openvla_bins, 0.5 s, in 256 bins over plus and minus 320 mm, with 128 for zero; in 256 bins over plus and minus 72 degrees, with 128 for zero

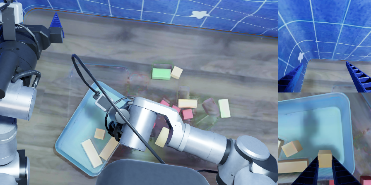R -58 79 1105, -28 -1 96, 60 -78 17, 30. L -260 -194 861, 4 -76 64, 100 5 0, 103. Camera 1135, 0 -20 -98

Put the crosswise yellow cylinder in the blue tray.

128 128 131 128 128 128 105 128 128 128 128 128 128 255
